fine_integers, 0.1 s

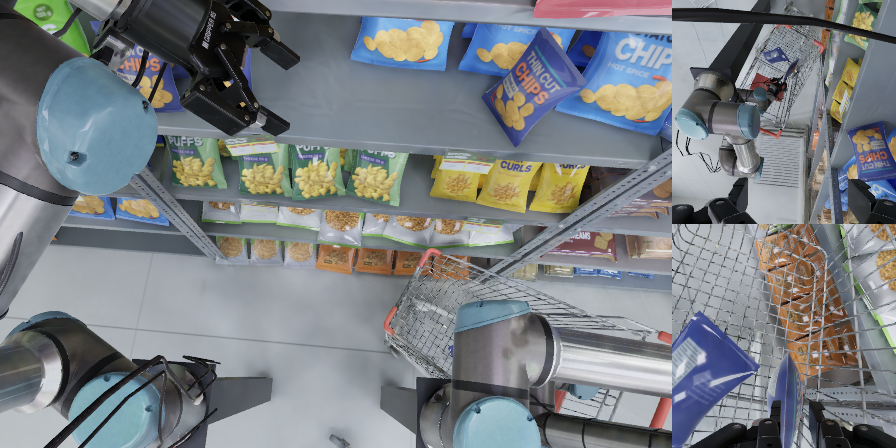R 221 -562 -598, 43 20 -88, 88 -33 36, 26. L 350 27 415, -9 -69 -72, 99 -3 -10, 81. Camera 75 -41 840, 31 2 -95, 6 -100 0
22089,-56212,-59825,23689,17620,7334,2632,34967,2706,41470,17940,18180,-8297,8132

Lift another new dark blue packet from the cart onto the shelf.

21585,-56512,-60832,23989,17071,7065,2696,34967,2724,41472,17942,18180,-8300,8154
